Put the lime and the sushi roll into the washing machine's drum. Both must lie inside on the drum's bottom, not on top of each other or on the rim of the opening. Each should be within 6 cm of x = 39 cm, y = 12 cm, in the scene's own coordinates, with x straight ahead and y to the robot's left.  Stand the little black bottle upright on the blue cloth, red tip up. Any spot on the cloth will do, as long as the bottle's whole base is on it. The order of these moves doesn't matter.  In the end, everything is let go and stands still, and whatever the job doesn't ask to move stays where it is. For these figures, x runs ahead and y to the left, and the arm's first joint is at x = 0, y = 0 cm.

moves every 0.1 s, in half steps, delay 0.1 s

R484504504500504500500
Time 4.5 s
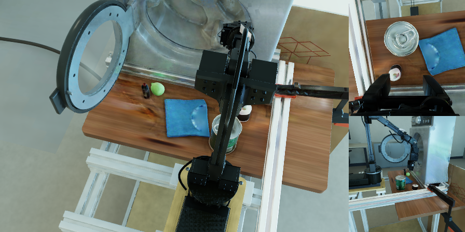C559 R533682375502599485406507533050

R465512504497510499500
R434520510499522498500
R400528515500528500500
R380534520498534501500
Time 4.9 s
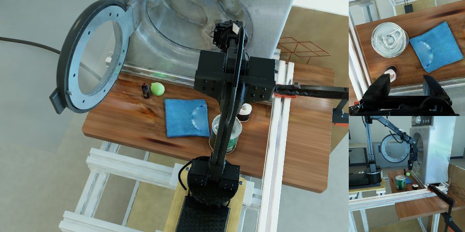C559 R523684378501599487414507550050

R374534521500542500500
R372532529503552501500
R371528536504558502500
R382526539503560505500
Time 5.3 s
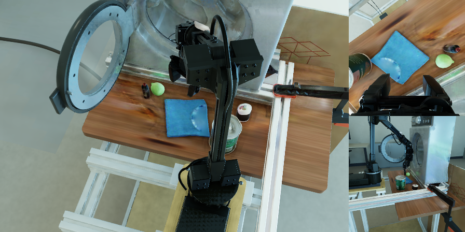C559 R500689385495599491442504581050

R392524540504558507500
R421518531501542506500
R444514518500526504500
R471510505498514501500
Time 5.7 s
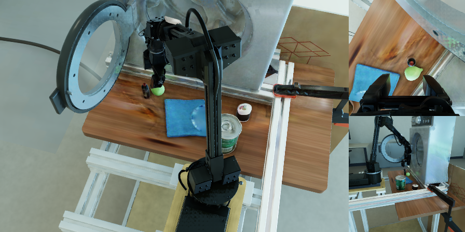C559 R486692393489599497472499596050

R484508495
R490506494
R491506492
R491504492
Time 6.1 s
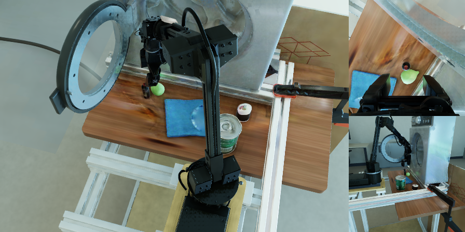C559 R485692393489599498473499596050

R491504492
R494506494
R498504497
hold
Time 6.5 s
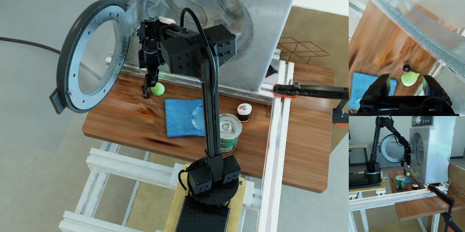C559 R484693393489599497473500596050

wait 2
R498520497
R498540492
R497560490497500499500
R497568486
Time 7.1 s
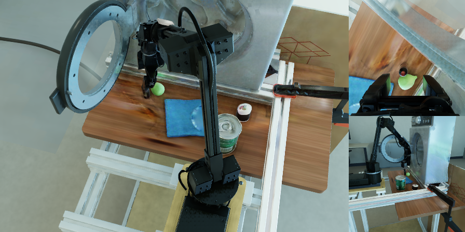C559 R482698394487599499475497597050

R498558488
R499544489
R500522496497498499460
R502510495497498499460
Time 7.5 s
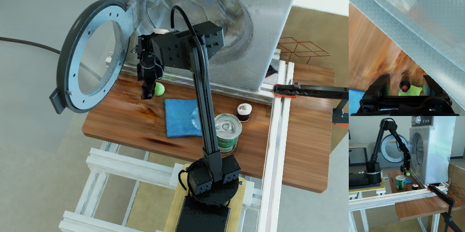C559 R482707392488599497475499597037

R501504497499496498473
R502502499500498500492
R501502497500498500494
R502502496499498498494
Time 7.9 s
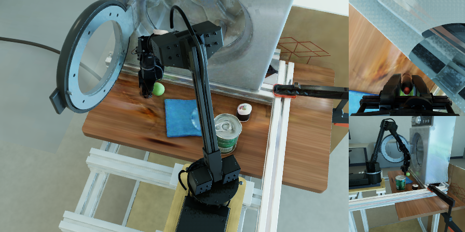C559 R481707392488599497475500597016

R502502496499498498494
R505486504502498499490
R506470510
R510442513503500501490
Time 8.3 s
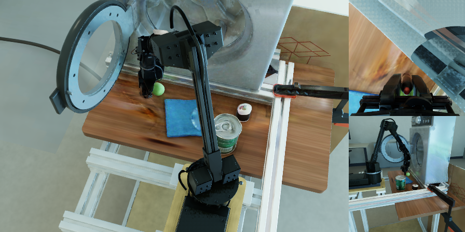C559 R482707392488599495475501597016

R513420515
R512424514507502501490
R511440512507502501490
R510464510
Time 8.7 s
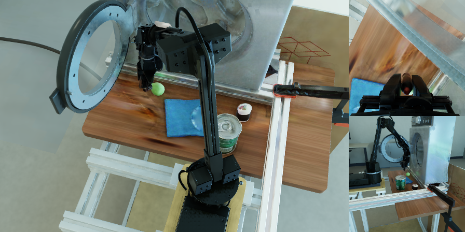C559 R482695391488599495472502596016

R509482511
R508490509
R508490507
R508492507
R508492507
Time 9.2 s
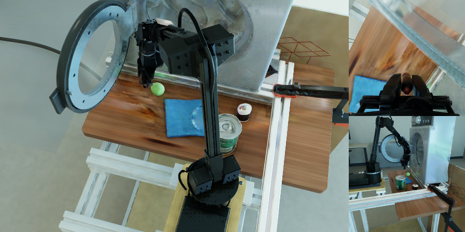C559 R482693391488599496472501596016

R506494506
R504496502
R501498502
R499498503
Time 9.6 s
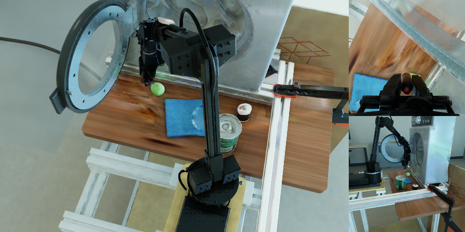C559 R483693392488599497473500596016

hold
hold
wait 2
R510502490500502500490
R522502478500504500490
